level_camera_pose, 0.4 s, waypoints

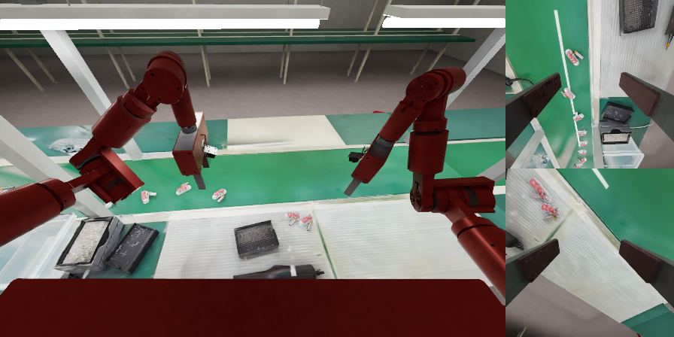R 329 438 339, -1 100 0, 66 0 75, 82. L -149 409 347, 0 100 0, 6 0 -100, 80. Base. Head 0 48. Camera 612, 1 74 68, 100 -1 0
R582610335499600500566500575082 L463602337500600500506500400080 B500500500 E500500

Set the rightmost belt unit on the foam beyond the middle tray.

R582610335499600500566500575080 L464605339502600498494498400080
